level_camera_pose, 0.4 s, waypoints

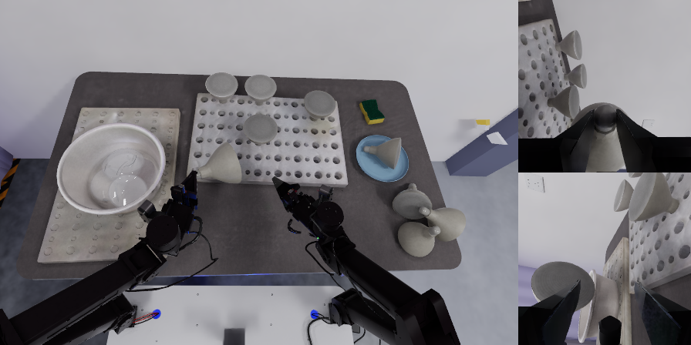R 104 738 326, -64 13 76, 28 96 7, 57. L -118 679 312, 22 6 97, 7 -100 5, 23. Camera 925, 6 90 44, 100 -7 0
R526684331436513576528596507057 L471670328522506597507400505023

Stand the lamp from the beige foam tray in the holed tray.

R521681324432507573513599503058 L482674329522503598503400502000
